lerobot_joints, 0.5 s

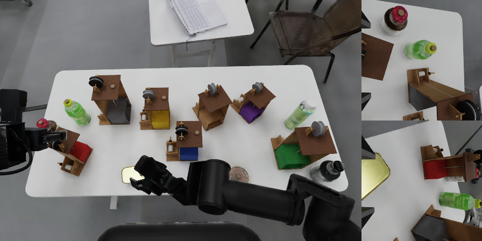R joints -35 -26 79 -110 -50 33 -24, 331 142 100, 41 70 -59, 86 -51 0, 66. L joints -99 92 -109 -118 112 44 32, 416 394 232, 51 -3 -86, -5 -100 0, 85. Camera 147 -11 875, 43 2 -90, 0 -100 -2
{"right_j1.pos": -35.0, "right_j2.pos": -26.4, "right_j3.pos": 79.4, "right_j4.pos": -110.1, "right_j5.pos": -50.4, "right_j6.pos": 33.0, "right_j7.pos": -23.9, "right_grip.pos": 62, "left_j1.pos": -99.1, "left_j2.pos": 92.4, "left_j3.pos": -108.9, "left_j4.pos": -117.9, "left_j5.pos": 111.8, "left_j6.pos": 43.7, "left_j7.pos": 32.4, "left_grip.pos": 80}

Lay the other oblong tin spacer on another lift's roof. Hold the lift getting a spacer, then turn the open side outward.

{"right_j1.pos": -35.0, "right_j2.pos": -26.4, "right_j3.pos": 79.4, "right_j4.pos": -110.1, "right_j5.pos": -50.4, "right_j6.pos": 33.0, "right_j7.pos": -23.9, "right_grip.pos": 64, "left_j1.pos": -97.7, "left_j2.pos": 99.5, "left_j3.pos": -109.8, "left_j4.pos": -120.7, "left_j5.pos": 91.0, "left_j6.pos": 45.0, "left_j7.pos": 10.8, "left_grip.pos": 79}
